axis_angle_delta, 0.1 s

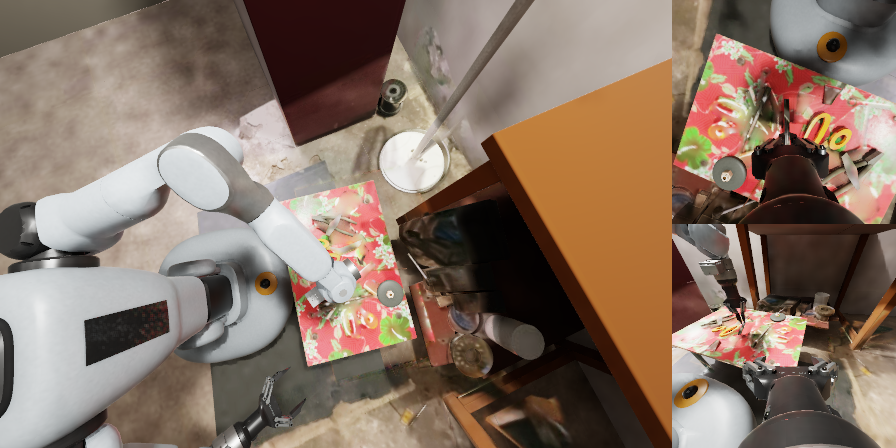R 300 -317 135, 78 23 -59, 29 -96 0, 102. L 488 -38 59, -1 -6 -100, -39 92 -5, 12. Camera 504 40 888, 4 14 -99, 97 -23 0

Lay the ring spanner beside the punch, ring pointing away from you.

left position: -0.1 -2.6 0.0; rotation: -0.05 -0.11 -0.99 9.3; gripper: 0.0
